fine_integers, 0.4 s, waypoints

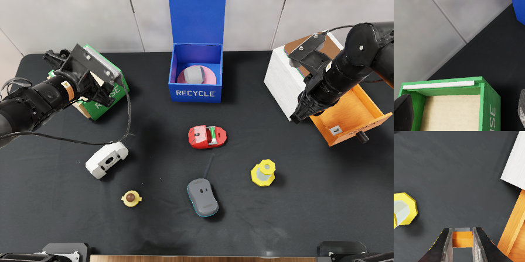R 318 -217 175, 10 15 -98, 69 -72 -4, 15. L 429 243 187, 81 -21 -55, -49 -76 -43, 78. Camera -1 -5 718, 44 3 -90, 0 -100 -3
31792,-21707,17528,-28122,-11202,-2217,1452,42851,24349,18661,-24451,10202,-14167,7816

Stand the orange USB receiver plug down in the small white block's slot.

30724,-27824,17946,-29837,-6863,-3368,854,42853,24345,18660,-24452,10203,-14169,7768
